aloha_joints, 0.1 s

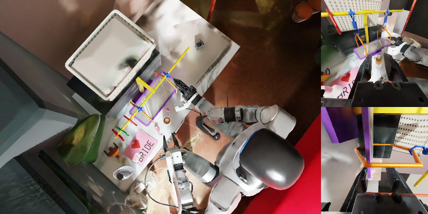R joints -17 -5 41 24 -60 41 -24, 354 -101 83, 100 -7 -7, 7 1 100, 35. L joints 21 63 -15 -39 -40 0 0, 234 101 168, 77 -59 -26, -60 -80 1, 24. Camera 246 141 1170, 8 -11 -99, -78 -63 0
[0.359, 1.092, -0.265, -0.673, -0.700, -0.007, -0.007, 0.29, -0.303, -0.095, 0.712, 0.418, -1.045, 0.710, -0.420, 0.43]

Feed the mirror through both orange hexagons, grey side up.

[0.359, 1.092, -0.265, -0.673, -0.700, -0.007, -0.007, 0.29, -0.261, -0.100, 0.731, 0.375, -1.056, 0.720, -0.409, 0.44]
